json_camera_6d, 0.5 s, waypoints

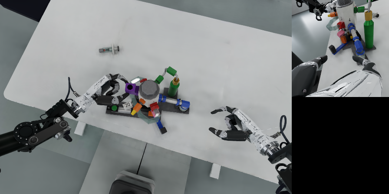R 212 74 631, -92 -6 38, 26 -81 52, 51, tips -1 93 197, -1 172 206, -11 117 143, -31 122 144, -48 129 144. L -58 -25 636, 97 3 -23, 10 -96 27, 23, tips 26 104 197, 28 159 206, 31 119 145, 50 121 142, 66 128 140. Camera 760, -2 -27 -96
{"right": {"position": [0.212, 0.074, 0.631], "rotation": [-0.282, -0.581, -0.764, 0.265, -0.812, 0.520], "gripper": 0.051, "thumb": [-0.001, 0.093, 0.197], "index": [-0.001, 0.172, 0.206], "middle": [-0.011, 0.117, 0.143], "ring": [-0.031, 0.122, 0.144], "little": [-0.048, 0.129, 0.144]}, "left": {"position": [-0.058, -0.025, 0.636], "rotation": [0.215, 0.284, 0.934, 0.097, -0.958, 0.269], "gripper": 0.023, "thumb": [0.026, 0.104, 0.197], "index": [0.028, 0.159, 0.206], "middle": [0.031, 0.119, 0.145], "ring": [0.050, 0.121, 0.142], "little": [0.066, 0.128, 0.140]}}

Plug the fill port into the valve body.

{"right": {"position": [0.212, 0.074, 0.631], "rotation": [-0.281, -0.582, -0.763, 0.266, -0.811, 0.521], "gripper": 0.054, "thumb": [-0.001, 0.094, 0.197], "index": [-0.001, 0.172, 0.206], "middle": [-0.011, 0.117, 0.143], "ring": [-0.031, 0.122, 0.144], "little": [-0.048, 0.129, 0.144]}, "left": {"position": [-0.058, -0.024, 0.636], "rotation": [0.211, 0.283, 0.936, 0.101, -0.958, 0.267], "gripper": 0.029, "thumb": [0.026, 0.104, 0.197], "index": [0.028, 0.159, 0.206], "middle": [0.031, 0.119, 0.145], "ring": [0.049, 0.121, 0.142], "little": [0.066, 0.128, 0.140]}}
